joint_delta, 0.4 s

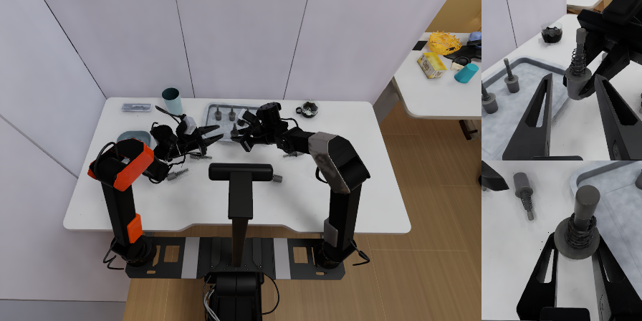R joints 35 110 -71 -5 23 -19, 362 4 126, 35 76 -54, 90 -43 -1, 25. L joints -25 107 -31 -81 -41 0, 346 57 172, 43 -90 -2, -90 -43 0, 34. Camera -163 -8 873, 49 -1 -87, 1 -100 2

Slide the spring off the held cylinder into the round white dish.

R506506475510495505489 L491515487489501496501
